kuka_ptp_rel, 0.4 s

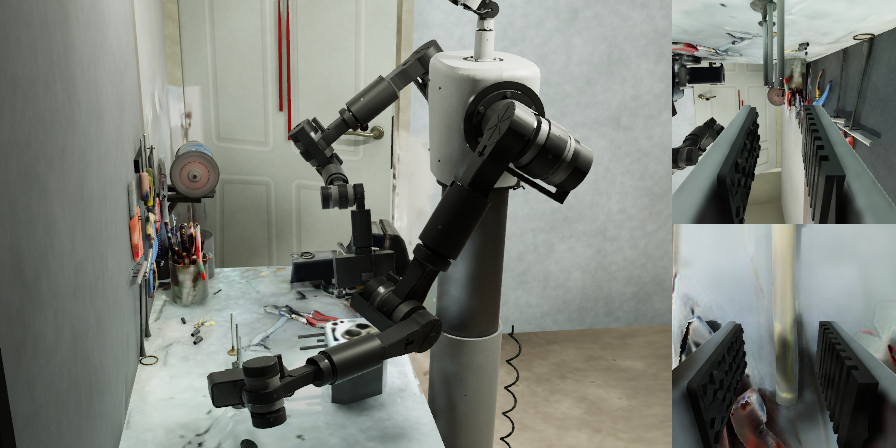R joints -37 95 3 -87 55 79 -8, 263 48 47, -4 25 -97, 99 14 -1, 32. L joints -121 -83 57 -60 -64 111 -85, 561 416 120, 17 -96 -24, 98 17 0, 20. Camera 521 1776 909, -10 -93 -34, -99 10 0

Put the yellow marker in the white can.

R: PTP_REL {A1 -1.13, A2 -0.19, A3 -0.64, A4 2.80, A5 -0.16, A6 -2.22, A7 -3.48}
R: GRIP(32.4)
L: GRIP(19.8)
